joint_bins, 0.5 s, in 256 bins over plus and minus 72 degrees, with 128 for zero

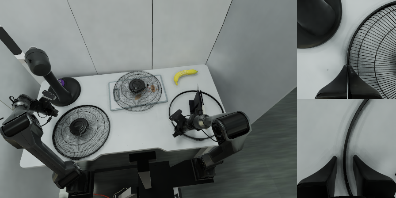R joints 15 90 -19 47 9 -69, 212 -223 18, 25 19 -95, 60 -80 0, 25. L joints 33 113 -75 -23 51 83, 368 466 80, 26 -17 -95, -59 -81 -1, 0. Camera -145 -38 940, 53 -3 -85, -10 -99 -2

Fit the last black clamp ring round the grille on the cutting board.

128 128 128 128 128 128 66 128 128 128 128 128 128 0
